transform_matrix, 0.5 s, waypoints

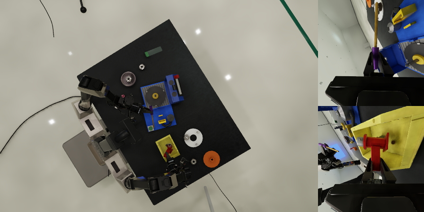R 286 -283 88, 10 77 -63, -28 -58 -76, 22. L 348 26 206, 62 -71 -34, 2 44 -90, 18. Camera 382 -31 1459, 3 5 -100, 85 -52 0
right matrix: 0.954 -0.284 0.098 0.286 -0.253 -0.585 0.771 -0.283 -0.161 -0.760 -0.630 0.088; gripper: 0.022
left matrix: -0.788 0.016 0.615 0.348 -0.548 0.438 -0.713 0.026 -0.281 -0.899 -0.336 0.206; gripper: 0.018

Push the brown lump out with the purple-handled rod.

right matrix: 0.954 -0.284 0.099 0.286 -0.254 -0.584 0.771 -0.283 -0.161 -0.760 -0.629 0.088; gripper: 0.000
left matrix: -0.763 -0.112 0.637 0.336 -0.629 0.356 -0.691 0.100 -0.149 -0.928 -0.342 0.210; gripper: 0.000
